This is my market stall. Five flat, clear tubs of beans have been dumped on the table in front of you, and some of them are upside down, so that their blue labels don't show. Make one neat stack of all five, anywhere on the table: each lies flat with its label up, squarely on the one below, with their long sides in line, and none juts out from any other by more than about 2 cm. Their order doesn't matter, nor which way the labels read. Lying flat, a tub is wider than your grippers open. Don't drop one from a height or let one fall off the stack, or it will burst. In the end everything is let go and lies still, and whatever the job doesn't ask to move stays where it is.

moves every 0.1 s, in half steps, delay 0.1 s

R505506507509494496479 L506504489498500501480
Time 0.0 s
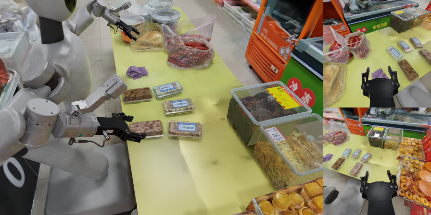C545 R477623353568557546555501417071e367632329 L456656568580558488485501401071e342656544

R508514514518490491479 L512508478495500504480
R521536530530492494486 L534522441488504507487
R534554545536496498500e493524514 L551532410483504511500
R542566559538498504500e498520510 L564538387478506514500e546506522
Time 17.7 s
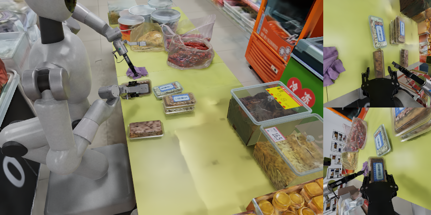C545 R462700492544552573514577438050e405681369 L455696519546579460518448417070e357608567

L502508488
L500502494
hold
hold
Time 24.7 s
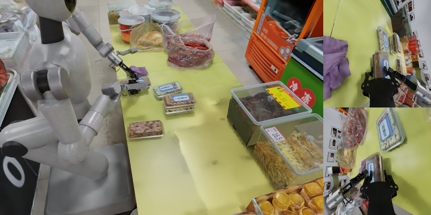C545 R459709510542553574516576437042e409683384 L454708528573553456518424437039e359611568

R534422482 L536422461
R563420463502502499490 L566420445498504496500
R583426450 L586426430498506496500
R597440441 L600440422496506495500
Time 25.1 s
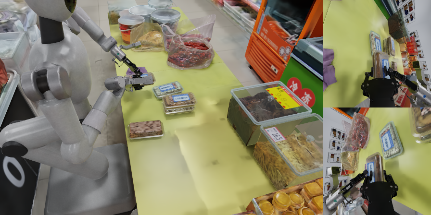C545 R468696504542554573514576436042e413683382 L464696522572554457518425437039e359610568

R601452436503502497490 L604450418496508495500
R602466434503504497490 L607464414497508497500
R603472436e528488478 L608472416497506497500
R603484436502502499490e527488482 L608482416497506497500
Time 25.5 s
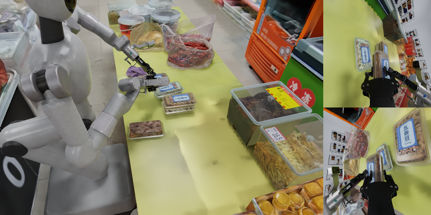C545 R489689490544553573514576436041e421680376 L485688508571554455516425436039e371624568

R603490436 L608490416497506497500e598600466
R601500436502502499490 L606498417495506498500e599596452
R600508437 L602508417494504500500
R581516449502502499490 L583516429
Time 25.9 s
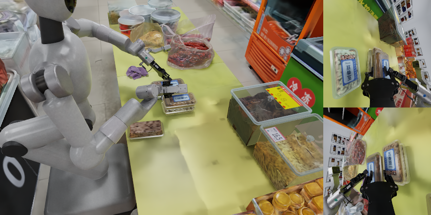C545 R511689475545553572512576436040e427677372 L507689494570553453514424436039e390642562

R566520460e517490495 L568518439
R538524476502498499506 L537524459497504499507
R519522488 L517522473
R505514496 L504514483
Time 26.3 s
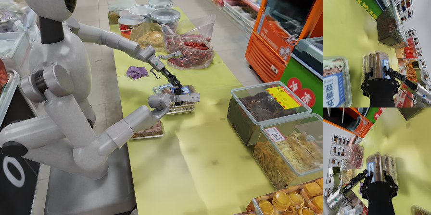C545 R523694468546552572512577437040e431674370 L519693487570552452513424436038e403649554

R498504501 L498506486
R497500503 L497502488
R497500503 L497500488
R497500503 L497500488
R497500503 L495502489
R497500503 L495502489
R495500504 L495500489
R495500504 L495500489
R497500503 L495500489
R497500503 L495500489
R495500504 L495500489
R495500504 L495502489
R496500502500500500514 L496500491498502501514
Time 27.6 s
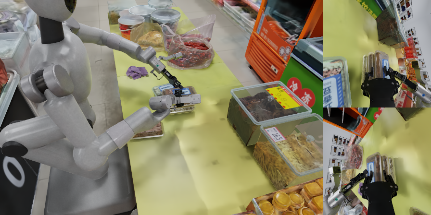C545 R524695467546552572512577437040e431674369 L520694486570552452513424437038e403649553

R496500502500500500510 L496500491498502501513
R498500494501500502506 L496502502500502500508
R502500484 L496502517
R504490479 L497492525
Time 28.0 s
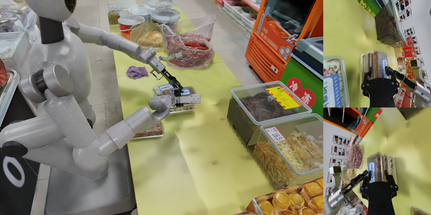C545 R523694467545551573512577438050e431674369 L519693484569551450511423437050e403649553

R507480475 L499482529
R494460485 L505480533503496501494
R480444493497500499500 L509486533504496500494
R448432504497490503500 L517494547513496501500
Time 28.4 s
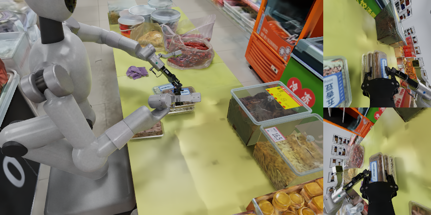C545 R521688465545552573512577437050e431674368 L518691487569552450512423437047e402647555

R426428509496484506500 L522500564522496502500
R406460513497476508500e492502497 L529516581538494502500
R390496517495468513500e488502492 L530532589547494504500
R388540516494466518500 L529538581547496504500
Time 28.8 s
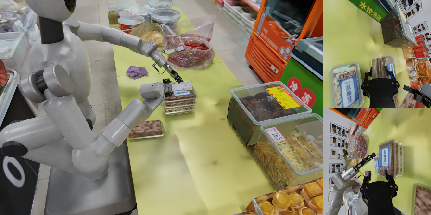C545 R503678468529556578517577438050e430673366 L522693499569562463514438423045e405644556

R393560514494466516500 L528540577547496504500e526502485
R395578513494472516500 L526544574541496505500e525508481
R400582513495476513500 L526542569534494503500
R405574511496482510500 L521538567525494503500
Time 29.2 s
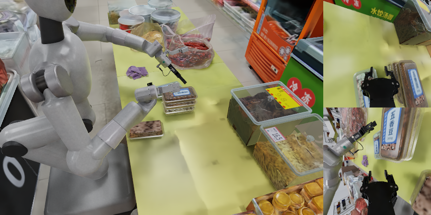C545 R480690473504560580523577441050e426674364 L528702513567573485517466407045e410644553

R415562509497488508500e465504482 L518530560516498502500
R434540508497494503500e475500480 L514520550509498501500
R455528501 L512512538
R478512500 L506506526
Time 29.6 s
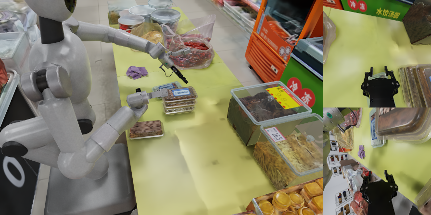C545 R465700475496561579525577441050e420676362 L531707522567574493517475405045e413644551

R495506498 L503502518
R503502497 L501500513
R503502497 L500500511
R503502497 L500500511
R503502497 L501500513
R503502497 L500500511
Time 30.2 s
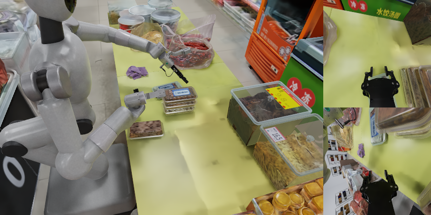C545 R463701476495562579525577441050e418676361 L531708523567574493518475405045e413643551

R503502497 L501500508
L502498506
L502498504
hold
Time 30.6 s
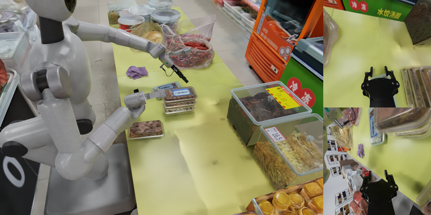C545 R463701475496562578525577441050e418676361 L532708525567574494518476405045e413643551

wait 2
L500516500
L499534498
L494552492
L492558490
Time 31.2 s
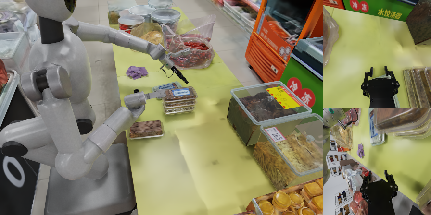C545 R463701475496562578525577441050e418676361 L532712525567574494519476405045e413644551

Re511492491 L482540488
Re512492488 L472518485
L457504481
L444502475
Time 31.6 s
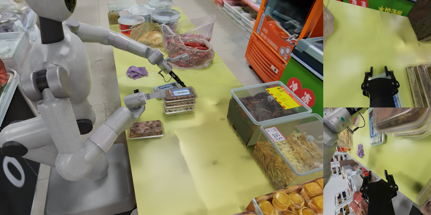C545 R463701475496562578525576440050e419675360 L528718523567574494519476405045e411647550

L438504471e452518515
L436506470e452518514
L436506470
L438504471
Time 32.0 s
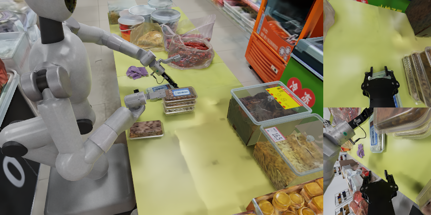C545 R463701475496562578525577441050e420675360 L516717518567574495519476405045e402649554

L438504471
Re508494492 L437506472
Re510494492 L436506470
L436506470
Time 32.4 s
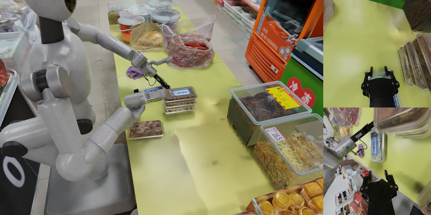C545 R463701475496562578524577441050e420674359 L504717514567574495519476405045e394649557

L434506471e457508505
L434508471e456508503
L434508471
L437504472
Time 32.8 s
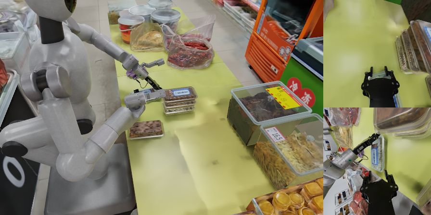C545 R463701475496562578525577441050e421674359 L492718508567574495519476405045e387649559

L437504472
L434506471
L463496483
L491488495
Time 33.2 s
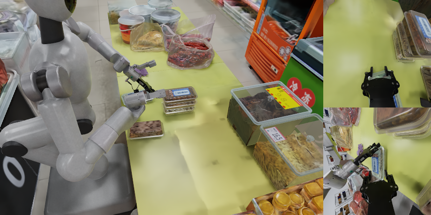C545 R463701475496562578525577441050e421674359 L481717504567574494519476405045e381648560

L512456502
L517430504e498490505
L514450503e496498502
L504484500
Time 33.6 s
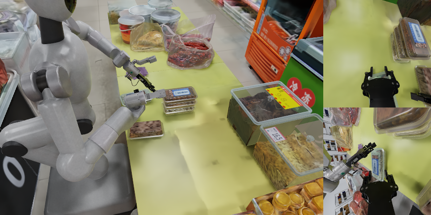C545 R463701475496562578525577441050e421674358 L482709504567574494518476405045e381646561

L497502499
hold
hold
R499500507500502500500 L480498499500500500506
R498500512502504499500 L463496500500500500506
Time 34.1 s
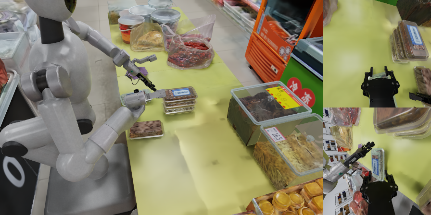C545 R463701475496562578524577441050e420674359 L482708504567574494518476405046e379645562

R497506519502508495500 L441494503482500503500
R495512524502512495500 L424490504466502506500
R489510526503510497500 L426490514452500509500
R489510522503510497500 L435492510437500511500
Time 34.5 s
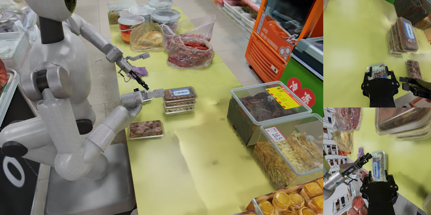C545 R464702479504561579523576440050e418676361 L469706503565573478518458411050e370634566

R491512519503508497500 L445498518441498509500
R490514517501506497500 L447504520448498511500
R494514516 L450510514466500507500
R493514514 L456514514484500504500
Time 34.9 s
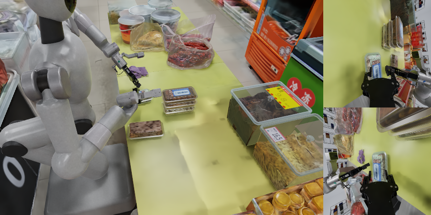C545 R463704483510560579523576440050e414677363 L458704504561561449521426436050e361618568

R497524508 L474524504493500503500
R500532504 L492534501
R498546501 L498544496
R497552499 L498550496
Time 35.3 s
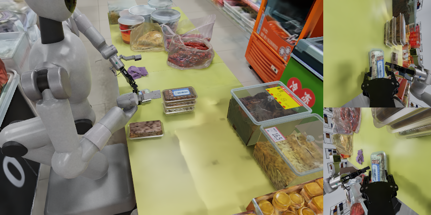C545 R463709484510559580523577440050e413678364 L454709505560559446522423440050e361618568

R494542502 L501538493
R494526507e486506512 L504522488
R493512514501500502492e485508517 L505512485500498500492
R492506516501502502492 L504506483501500502492
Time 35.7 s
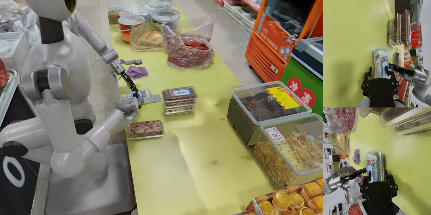C545 R462716486510560579523576440049e412679365 L455715504560559446522423440049e362624568

R496504510500500500486 L502502484500500500486
R495502509500500500489 L504498490499500498490e494514496
R492498508501498502493 L502496488497502499492
R490498506501498502493 L499496487496502502492
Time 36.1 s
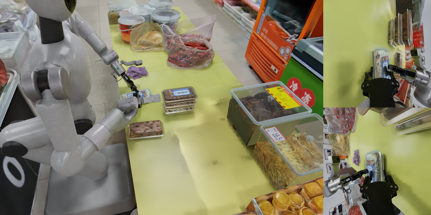C545 R462716487511560579522576439041e411679367 L455716504560561448523424439042e362626567

R490490506503498501493 L499488487496500500492
R492484506 L499482487
R492470506 L499468487
R492458506 L501456487
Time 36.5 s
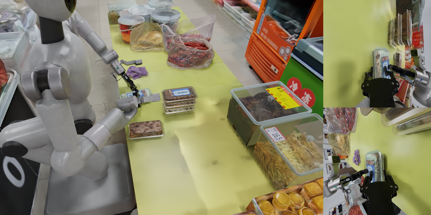C545 R462715487511560579522576439041e411679367 L455715504560561448524424439042e361625567

R494470507 L504468488
R495486509 L504484488
R494492507 L504490488
R494492507 L504490488
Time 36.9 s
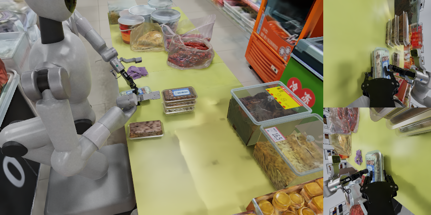C545 R462711487511560579522576439041e411679367 L455711503560561448524424439042e361621568

R492492508 L504490488
R492494508 L502490488
R492494508 L502492488
R492494508 L502492488
R492494508 L502492488
R492494508 L502492488
R492494508 L502492488
R492494508 L502492488
R492494508 L502492488
R494474507 L504472488
R496456506 L504454488
R504428505 L512426486
R508412503 L517410484
R532394500 L541392479
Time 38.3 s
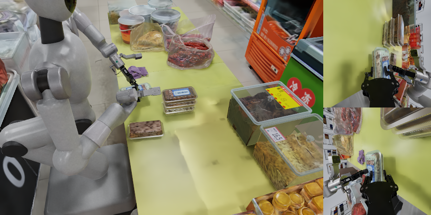C545 R463702486511561579521576438041e414679368 L456702503560561448525424440042e361616568

R549386493e553498534 L558384474
R576392486e573486526 L586390467500504494490
R592408481 L601406462500504494490
R607430477503502497490 L617428458495506493490
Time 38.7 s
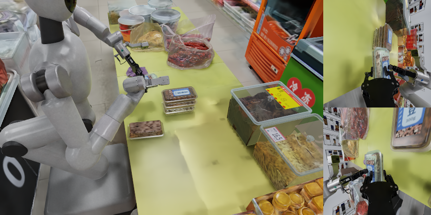C545 R475683482510561579521576438040e424678372 L468683499558562448525425439041e364618568

R613446475503506497490 L624444455495508493490
R613468470504510498504e564460482 L627466452494512496490e628638447
R613482469504512498500e553462482 L626480450495516498490e637612434
R608502468502514499500 L622500450493516499490
